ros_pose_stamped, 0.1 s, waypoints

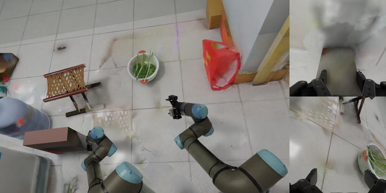R 631 -75 235, 54 48 -69, 81 -7 58, 87. L 582 546 103, 10 56 -82, -98 18 0, 60. Camera 140 -46 1503, 43 7 -90, -23 -95 -19
right_pose: {position: {x: 0.6315, y: -0.0750, z: 0.2346}, orientation: {x: 0.618, y: 0.680, z: 0.392, w: 0.040}}
right_gripper: {position: 0.0873}
left_pose: {position: {x: 0.5822, y: 0.5459, z: 0.1033}, orientation: {x: -0.611, y: 0.733, z: 0.192, w: 0.229}}
left_gripper: {position: 0.0596}

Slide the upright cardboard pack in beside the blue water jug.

right_pose: {position: {x: 0.6308, y: -0.0755, z: 0.2343}, orientation: {x: 0.617, y: 0.681, z: 0.393, w: 0.039}}
right_gripper: {position: 0.0876}
left_pose: {position: {x: 0.5910, y: 0.5835, z: 0.1029}, orientation: {x: -0.618, y: 0.727, z: 0.195, w: 0.227}}
left_gripper: {position: 0.0500}
